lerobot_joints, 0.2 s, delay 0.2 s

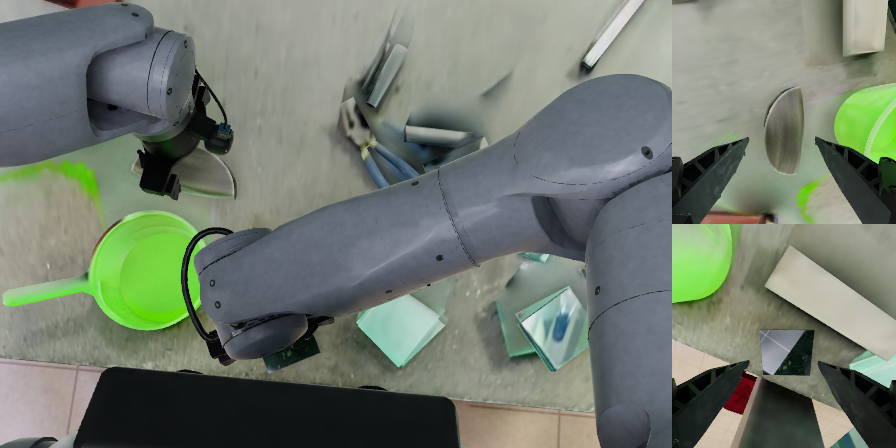R joints -29 -85 -32 -101 146 6 -67, 123 55 36, -10 -5 -99, 46 -89 0, 78. L joints 30 -41 8 -96 1 39 -55, 328 195 54, -3 1 -100, -99 17 3, 78. Camera 93 -16 903, 19 2 -98, 9 -100 0
{"right_j1.pos": -28.6, "right_j2.pos": -85.4, "right_j3.pos": -31.6, "right_j4.pos": -101.3, "right_j5.pos": 146.4, "right_j6.pos": 6.3, "right_j7.pos": -67.1, "right_grip.pos": 100, "left_j1.pos": 30.5, "left_j2.pos": -40.6, "left_j3.pos": 8.1, "left_j4.pos": -96.3, "left_j5.pos": 1.0, "left_j6.pos": 38.6, "left_j7.pos": -55.2, "left_grip.pos": 100}

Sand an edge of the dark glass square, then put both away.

{"right_j1.pos": -28.9, "right_j2.pos": -85.2, "right_j3.pos": -31.8, "right_j4.pos": -100.7, "right_j5.pos": 146.1, "right_j6.pos": 6.6, "right_j7.pos": -66.6, "right_grip.pos": 100, "left_j1.pos": 31.1, "left_j2.pos": -41.1, "left_j3.pos": 8.1, "left_j4.pos": -94.9, "left_j5.pos": 0.5, "left_j6.pos": 37.5, "left_j7.pos": -54.9, "left_grip.pos": 100}
